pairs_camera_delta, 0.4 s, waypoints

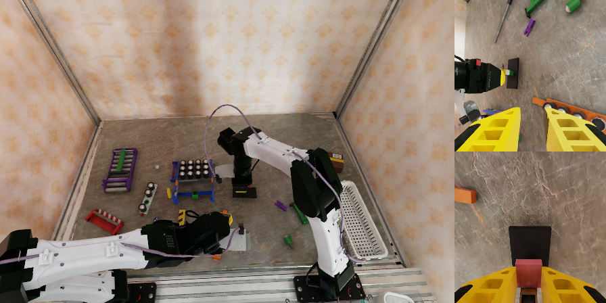R 47 123 878, -2 66 75, 0 -75 66, 19. L 3 209 685, 52 0 86, 1 100 -1, 21. Camera 833, 2 -62 -78

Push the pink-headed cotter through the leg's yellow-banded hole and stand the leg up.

R: position x=-8 y=+3 z=+14 rotation rx=+1.4 ry=-0.1 rz=-1.3 grip=-19 | L: position x=-40 y=-8 z=+2 rotation rx=-8.7 ry=-9.9 rz=-12.4 grip=+1
